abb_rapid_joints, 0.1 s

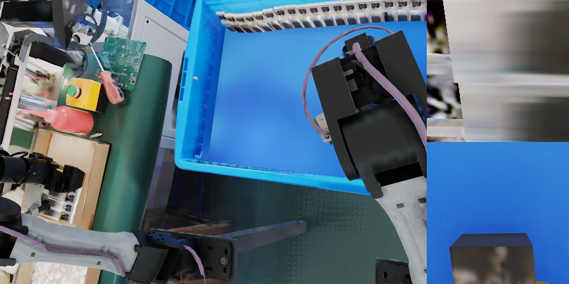R joints 19 136 62 -19 -19 -98, 287 -77 31, -16 29 -94, 90 44 -2, 24. L joints 67 118 84 -56 0 -101, 152 578 204, 0 -1 -100, 21 98 -1, 81. Camera 147 -192 882, 11 48 -87, 6 -88 -47
T_ROB_R: MoveAbsJ [18.7,136.4,62.2,-19.4,-19.0,-98.1], vmax, fine, tool0;
T_ROB_R: g_MoveTo 23.8;
T_ROB_L: MoveAbsJ [66.6,118.0,83.7,-56.0,0.2,-101.1], vmax, fine, tool0;
T_ROB_L: g_MoveTo 80.8;

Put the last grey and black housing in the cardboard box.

T_ROB_R: MoveAbsJ [18.5,134.5,62.2,-21.2,-19.0,-98.2], vmax, fine, tool0;
T_ROB_R: g_MoveTo 9.8;
T_ROB_L: MoveAbsJ [66.7,117.6,83.1,-55.3,-0.1,-101.2], vmax, fine, tool0;
T_ROB_L: g_MoveTo 93.9;
